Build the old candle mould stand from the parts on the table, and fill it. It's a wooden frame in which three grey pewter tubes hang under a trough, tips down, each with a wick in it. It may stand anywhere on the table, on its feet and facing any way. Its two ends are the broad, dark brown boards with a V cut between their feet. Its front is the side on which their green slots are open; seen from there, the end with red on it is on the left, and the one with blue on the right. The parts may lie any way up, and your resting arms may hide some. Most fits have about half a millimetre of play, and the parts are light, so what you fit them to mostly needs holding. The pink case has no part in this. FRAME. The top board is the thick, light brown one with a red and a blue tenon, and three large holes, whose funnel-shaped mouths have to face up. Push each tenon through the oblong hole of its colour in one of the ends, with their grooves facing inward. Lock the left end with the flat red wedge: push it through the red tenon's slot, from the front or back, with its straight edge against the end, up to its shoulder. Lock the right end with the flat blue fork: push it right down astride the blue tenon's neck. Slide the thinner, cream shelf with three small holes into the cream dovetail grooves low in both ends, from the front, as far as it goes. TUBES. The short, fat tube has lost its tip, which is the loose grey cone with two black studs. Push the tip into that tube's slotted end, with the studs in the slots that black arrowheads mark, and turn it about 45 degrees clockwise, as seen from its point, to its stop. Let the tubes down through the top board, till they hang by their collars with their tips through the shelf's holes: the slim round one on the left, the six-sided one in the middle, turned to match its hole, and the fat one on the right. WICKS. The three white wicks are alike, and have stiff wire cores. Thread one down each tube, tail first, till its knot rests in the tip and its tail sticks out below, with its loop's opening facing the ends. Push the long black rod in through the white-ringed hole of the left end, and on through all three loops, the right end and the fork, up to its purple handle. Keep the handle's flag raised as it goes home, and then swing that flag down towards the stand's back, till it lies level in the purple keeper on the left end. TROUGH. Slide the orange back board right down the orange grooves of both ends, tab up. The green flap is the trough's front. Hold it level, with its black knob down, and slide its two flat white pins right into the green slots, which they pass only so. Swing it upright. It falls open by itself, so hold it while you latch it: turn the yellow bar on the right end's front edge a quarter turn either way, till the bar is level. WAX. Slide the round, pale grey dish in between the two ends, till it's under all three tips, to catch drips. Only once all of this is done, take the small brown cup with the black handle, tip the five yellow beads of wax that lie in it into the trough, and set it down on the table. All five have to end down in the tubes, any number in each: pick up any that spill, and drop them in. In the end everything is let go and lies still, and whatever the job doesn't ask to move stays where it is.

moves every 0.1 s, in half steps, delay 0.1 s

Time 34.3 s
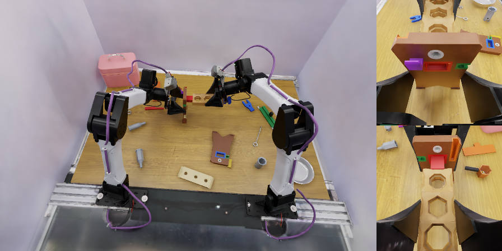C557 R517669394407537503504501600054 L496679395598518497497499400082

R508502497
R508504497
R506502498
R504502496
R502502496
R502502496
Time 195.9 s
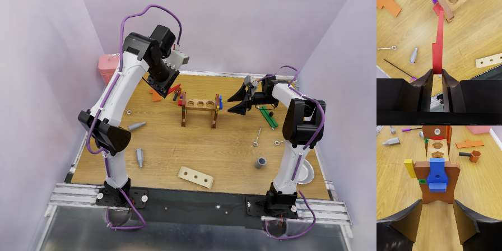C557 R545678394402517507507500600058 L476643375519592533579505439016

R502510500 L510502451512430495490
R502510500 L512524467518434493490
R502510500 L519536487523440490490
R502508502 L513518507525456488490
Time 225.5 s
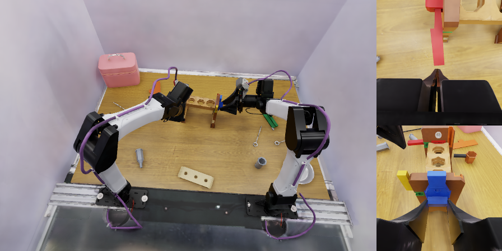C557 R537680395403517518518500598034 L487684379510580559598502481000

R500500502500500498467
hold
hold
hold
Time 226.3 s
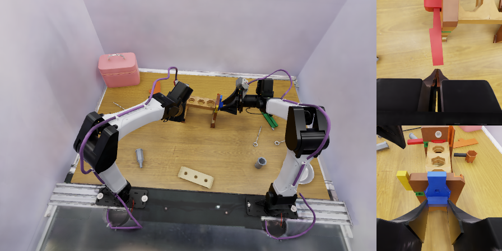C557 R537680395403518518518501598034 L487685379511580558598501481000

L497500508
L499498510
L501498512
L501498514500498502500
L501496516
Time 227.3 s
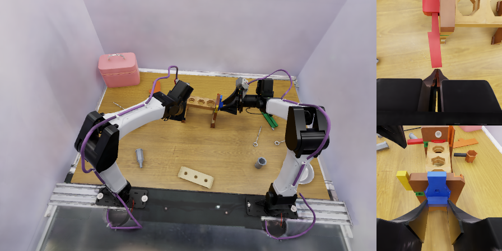C557 R537680395403518518518501598034 L488684380511580559598500481000

L500500526
L500500526
L500502526
L498502528
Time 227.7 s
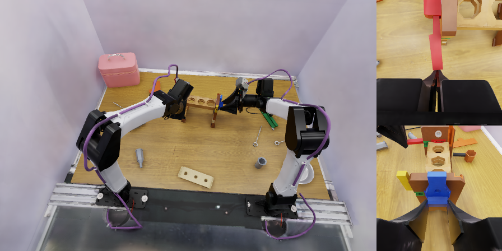C557 R537680395403518519519500598034 L488684382511580558598501481000

L498500528
L498500530
R498500494 L498500532
R498500494 L499498534
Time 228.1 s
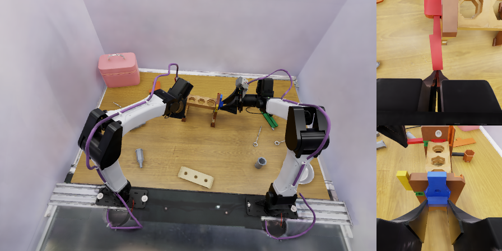C557 R537680396404519520520499598034 L488684383511581558598501480000

R497500492 L499498534
R497500492 L500498532
R497500490 L500498530
R497500490 L500498530
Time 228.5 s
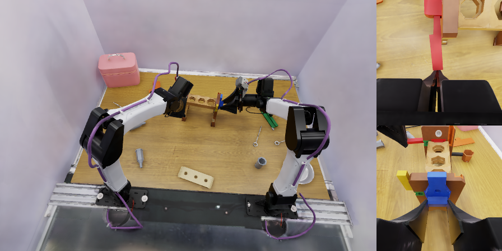C557 R537680396404519520520498598034 L488685384511582557598501480000

R497500492 L500496530
R497500492 L500496530
R497500490 L500498530
R497500492 L498498528
R495500490 L496498522
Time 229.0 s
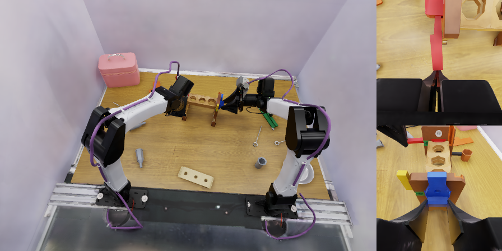C557 R538680397404519521521498598034 L488685385511582556598501480000

R493500488496496502490 L495496516
R493500488496496502490 L497496516
R493500488496496502490 L497496516506498500500
R493500488496496502490 L497496514
R493500488496496502490 L497496514506498500500
R493500490 L497496516506496500500
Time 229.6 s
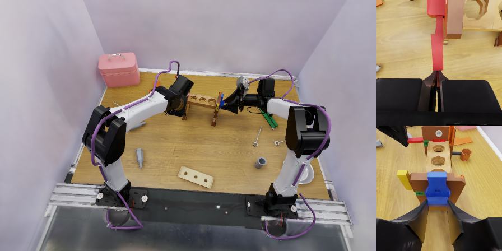C557 R539680397404519522522498598034 L488685385511582556598501479000

R493500490 L497496514506496500500
R493500490 L497496514506496500500
R493500492 L497496514506496500500
R493500492 L497496514506496500500
R495500492 L497496514506496500500
R495500492 L497496514506496500500
R495500492 L497496514506496500500
R493500492 L497496514506496500500
R495500492 L497496514506496500500
R495500492 L499496514506496500500
R496500494 L499496514506496500500
R496500494 L497496514506496500500
R496500494 L499496514506496500500
R496500494 L497494512
R496500494 L497492510504496500500
R496500494 L497492510
R498500494 L499490510
R498500494 L499488510
R498500494 L499488510
R498500496 L499490508
L500494504
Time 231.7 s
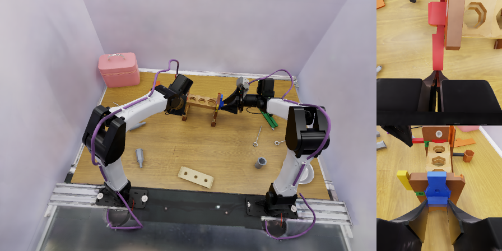C557 R537680395403518518519500598034 L488684386511582556598501480000

R509500513504506498490 L500496502
R509500513504506498490 L500496502
R509500513504506498490 L500496502
R507500514504506498490 L500496502
R507500514504506498490 L500496502
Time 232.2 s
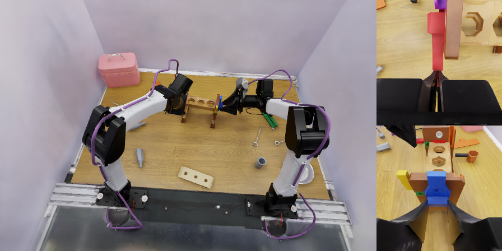C557 R537680394403517517518502598034 L487684387510582557598501480000

R507500512504504498490 L502496502
R507500512506504498490 L502496502
R507500512506504498490 L502496502
R507500512506504498490 L502496500
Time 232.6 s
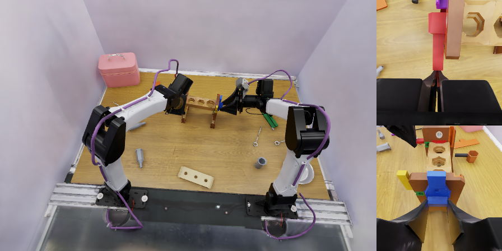C557 R537680394403517517518502598034 L487684387510582557598502481000

R507500512504504498490 L502496500
R507500510504504498490 L502498500
R507502510504504498490
R507502510504504498490
R505502508
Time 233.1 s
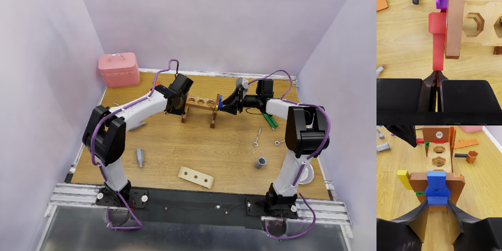C557 R537680394403517517518501598034 L487684387509581558598502481000

R505502508
R502502506
R502502506
R502502506
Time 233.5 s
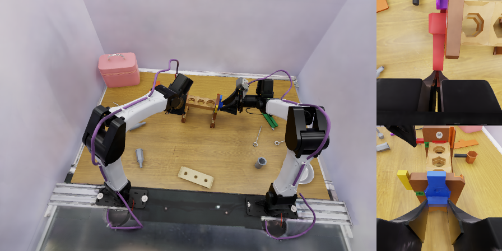C557 R537680395403517518518501598034 L487684387509581558598502481000

R502502506
R502502504
R502502504
R502502504
R500502504
R500502504
hold
R502502504
R502502504
R502500504500502498519
R500502504500502498519
R500502502500502498518
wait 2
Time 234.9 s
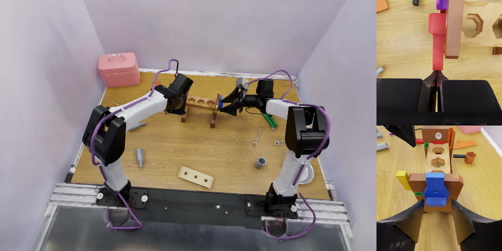C557 R537680395403517518518499598051 L487683387509581558598502482000

hold
hold
hold
hold
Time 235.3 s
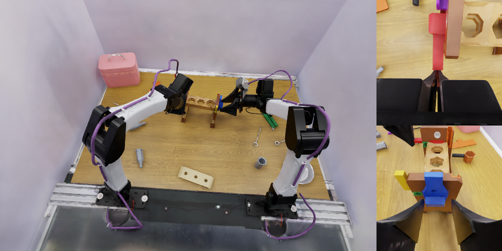C557 R537680395403518519519499598051 L487683387509581558598502482000

hold
hold
hold
hold
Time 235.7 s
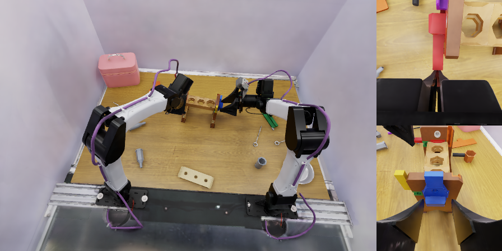C557 R537680395403518519519500598051 L487683387510581558598502481000

hold
hold
R510496499 L501498488
R520496499 L500496478
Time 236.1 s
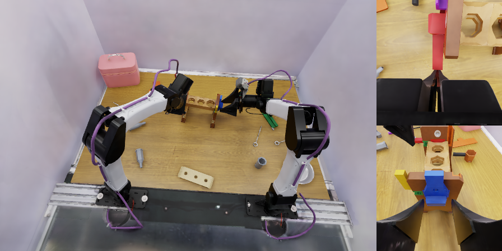C557 R537680395403518519519501598051 L488683387510581558598502481000

R526494498 L498494468
R530488498 L491496463
R536482497 L485500455498504500500
R538476495504496504500 L479502453498504502500
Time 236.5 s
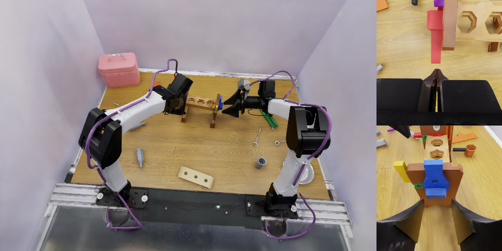C557 R540682394404520520521502598051 L488680385512580559598500481000

R525474464502496496500 L468494474506516498500
R513476435499496490500 L464482497516528493500
R489484409497496482500 L467480512521534490500
R479498399494500478500 L472476528525534490500
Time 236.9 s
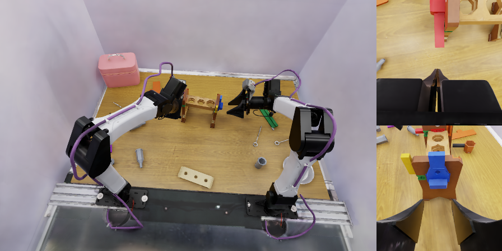C557 R545680391405523520521501598051 L483678379518578560597497475000

R469516400490502473500 L484476533525536490500
R473524428488502479500 L496486526520532495500
R477528436488504479500 L496488524520532495500
R479530433488506477500 L494486525520532493500
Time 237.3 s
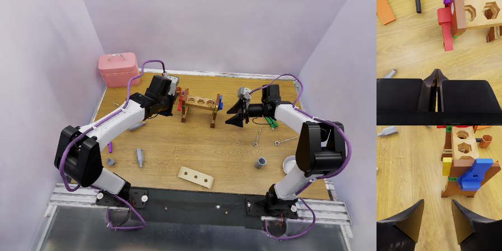C557 R541679377408534519520500598051 L479674383529571564593495464000

R474532416486508473500 L488484525523534492500
R475520434488506479500 L490484523520528495500
R479518437488508479510 L493482521522530494500
R481526437486510477510 L495482520521532492500
